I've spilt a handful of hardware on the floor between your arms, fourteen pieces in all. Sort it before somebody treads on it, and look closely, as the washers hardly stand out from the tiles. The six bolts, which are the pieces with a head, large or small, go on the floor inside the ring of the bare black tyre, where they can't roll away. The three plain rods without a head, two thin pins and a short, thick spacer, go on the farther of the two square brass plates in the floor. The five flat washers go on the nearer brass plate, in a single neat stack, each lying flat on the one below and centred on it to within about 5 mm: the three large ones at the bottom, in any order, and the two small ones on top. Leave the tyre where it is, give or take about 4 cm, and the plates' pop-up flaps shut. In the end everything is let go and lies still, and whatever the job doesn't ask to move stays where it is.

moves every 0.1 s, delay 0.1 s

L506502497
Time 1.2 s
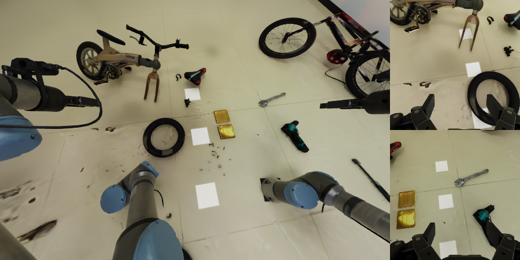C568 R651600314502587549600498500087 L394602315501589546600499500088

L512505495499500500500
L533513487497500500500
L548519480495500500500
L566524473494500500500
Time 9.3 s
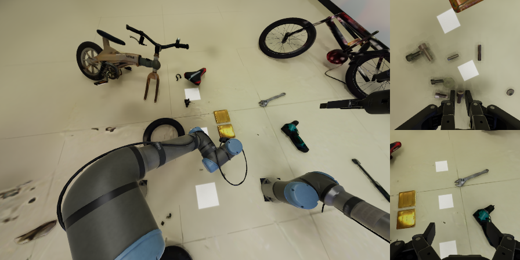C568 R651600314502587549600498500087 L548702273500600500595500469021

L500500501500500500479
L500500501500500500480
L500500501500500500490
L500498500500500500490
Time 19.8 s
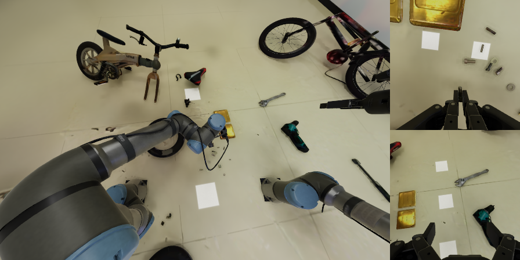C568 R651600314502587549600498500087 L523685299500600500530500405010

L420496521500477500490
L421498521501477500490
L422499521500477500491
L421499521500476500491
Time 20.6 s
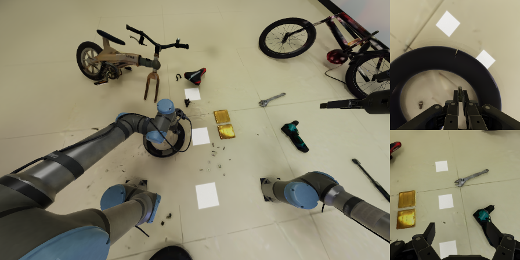C568 R651600314502587549600498500087 L467685315500600500578500437010

L472539507500492500491
L485538504499496500491
L497527500
L499517500
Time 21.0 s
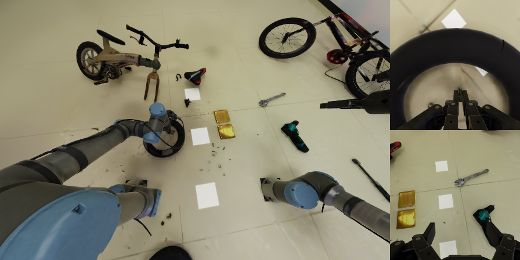C568 R651600314502587549600498500087 L457698318500600500584500445010

L500507500
L500506500
L500503500500500500517
L500502500500500500517
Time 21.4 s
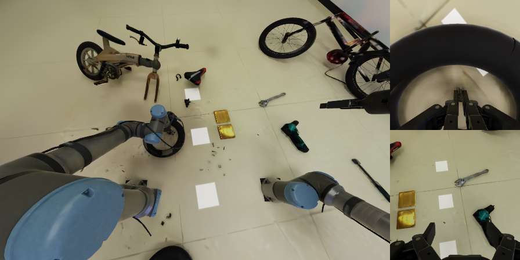C568 R651600314502587549600498500087 L456701319500600500584500446010

L500500500500500500517
L500500500500500500508
hold
hold
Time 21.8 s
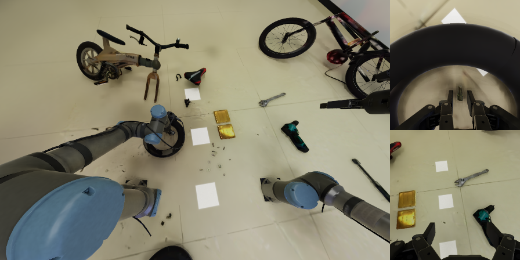C568 R651600314502587549600498500087 L456702319500600500584500446027

L500495500
L500491500
L503475500
L505464500501499500500
L521456496501494500500
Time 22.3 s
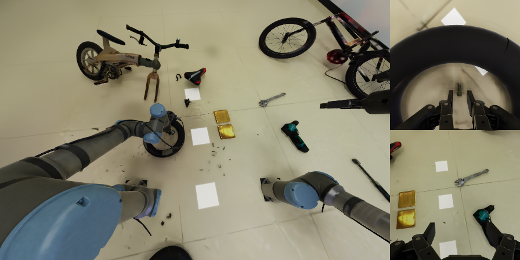C568 R651600314502587549600498500087 L457697318500600499584500446027

L534458492501490500500
L555469487500485500500
L565481485500483500500
L574493482500480500500
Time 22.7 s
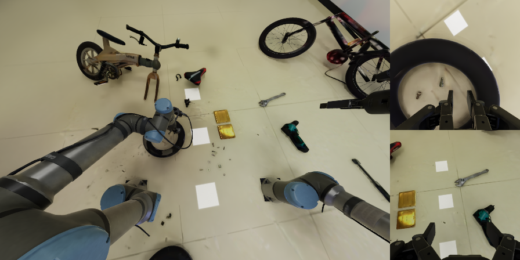C568 R651600314502587549600498500087 L471683314500600500591500458027

L574498482500480500500
L574500481500480500500
L574500482500480500500
L574500481500480500500
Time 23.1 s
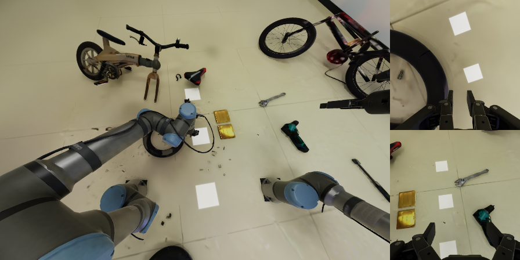C568 R651600314502587549600498500087 L498682307500600500598500482027

L575500482500480500500
L573500482500480500500
L571500482500480500500
L559507485500484500500
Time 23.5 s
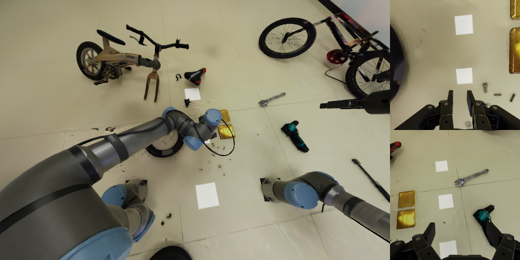C568 R651600314502587549600498500087 L525682299500600500600500508027

L547513488500488500500
L526522494500493500500
L514526497500496500500
L503522500
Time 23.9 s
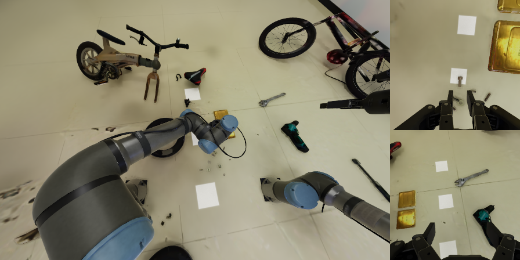C568 R651600314502587549600498500087 L540687295500600500597500523027

L501515499
L500506500
L500504500
L500501500
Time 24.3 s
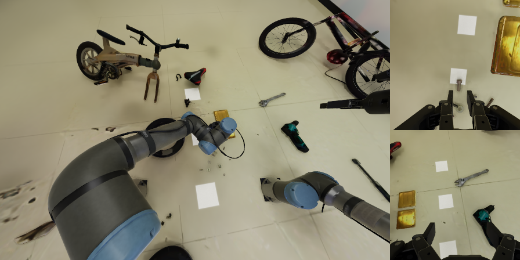C568 R651600314502587549600498500087 L541692295500600500597500523027

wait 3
L499505502500502500500
L498510504500503500500
L498516506500504500500
L498519507500504500500
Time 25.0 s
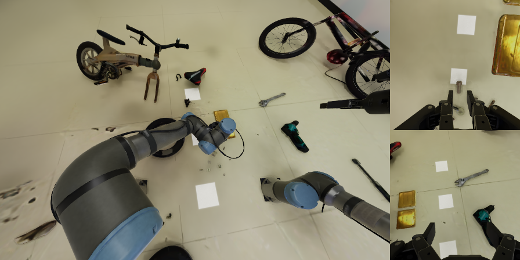C568 R651600314502587549600498500087 L541695295500600500598500521027

L498518505
L498515502
L499510500
L499508500
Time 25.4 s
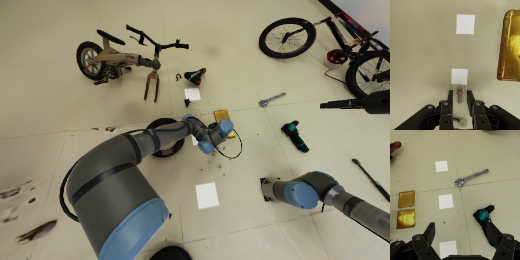C568 R651600314502587549600498500087 L540701297500600500598500518027

L500504501
L499503501
L500501501500500500473
L500500502501500500473
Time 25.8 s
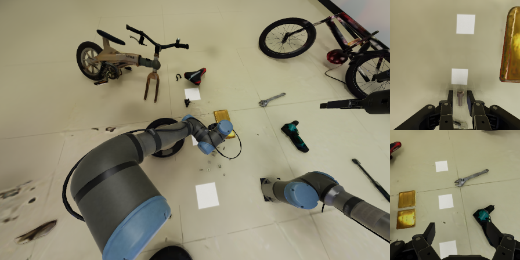C568 R651600314502587549600498500087 L540702297500600500598500518027

L499500501500500500474
L499500501500500500488
L500500500500500500488
L500500500500500500488
